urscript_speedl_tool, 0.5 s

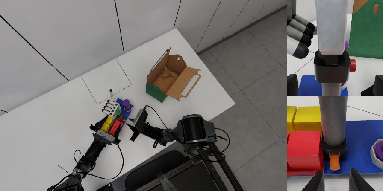R -80 970 164, -77 49 41, 47 0 89, 24. L -155 876 149, 45 19 87, 89 -1 -46, 75. Camera 1038, 0 95 31, 100 0 0

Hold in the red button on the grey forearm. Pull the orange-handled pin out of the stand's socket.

speedl(in_tool([0.000, 0.000, 0.000, 0.00, 0.00, 0.00]), a=5) # right
rq_move(195) # right
speedl(in_tool([0.003, 0.001, 0.065, 0.02, -0.01, 0.01]), a=5) # left
rq_move(75) # left
